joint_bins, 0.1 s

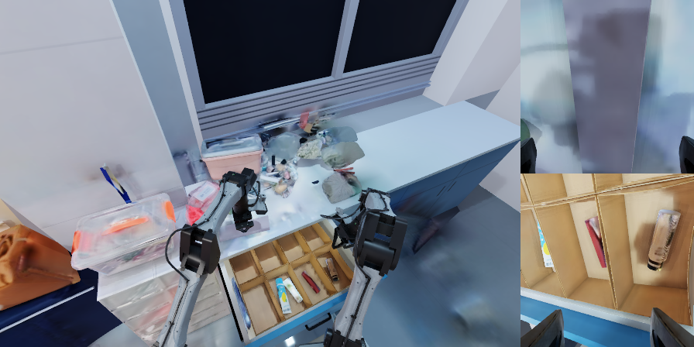R joints -29 130 99 -81 -19 -43, 330 -349 42, -15 45 -88, 15 -87 -47, 56. L joints -26 148 145 -85 -2 53, 454 22 78, 5 2 -100, -98 -19 -6, 91. Camera -83 -31 886, 70 -3 -71, -7 -100 -2

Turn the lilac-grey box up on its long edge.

128 129 129 127 128 128 146 128 127 126 129 128 128 237
